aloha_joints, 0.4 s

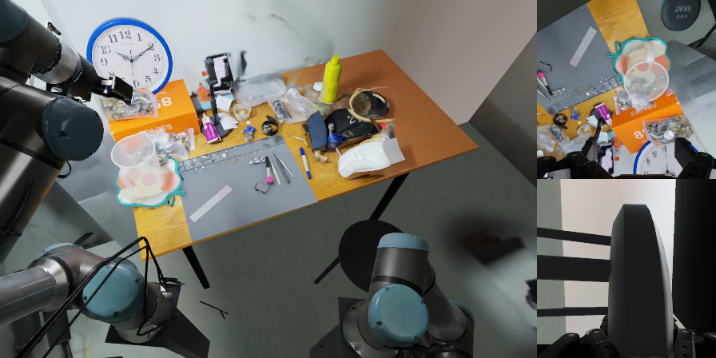R joints -17 50 34 -263 39 89, 280 -553 -435, 93 38 1, -1 0 100, 62. L joints 72 -127 111 -102 -82 -15, 367 364 432, 48 -1 -88, 2 100 0, 88. Camera -158 -27 927, 56 3 -83, 7 -100 2
[1.252, -2.219, 1.944, -1.778, -1.431, -0.261, 1.00, -0.301, 0.864, 0.590, -4.583, 0.689, 1.561, 0.70]

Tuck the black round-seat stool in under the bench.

[1.252, -2.219, 1.944, -1.778, -1.431, -0.261, 1.00, -0.297, 0.835, 0.663, -4.556, 0.687, 1.506, 0.24]
